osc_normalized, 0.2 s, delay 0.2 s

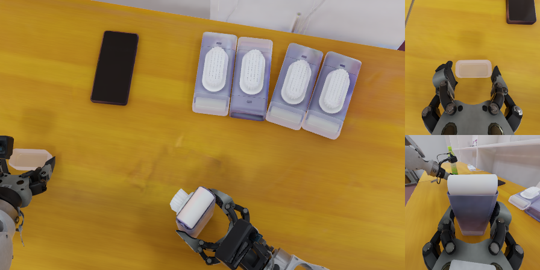R 352 84 105, 43 91 0, 91 -43 0, 82. L 397 427 25, 78 13 -61, 16 -99 0, 81. Camera 228 45 882, 32 6 -95, 20 -98 0

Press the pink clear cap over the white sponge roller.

[0.000, 0.000, 0.000, 0.000, 0.000, 0.000, 0.31, -0.045, -0.047, 0.008, -0.045, 0.231, -0.002, 0.32]
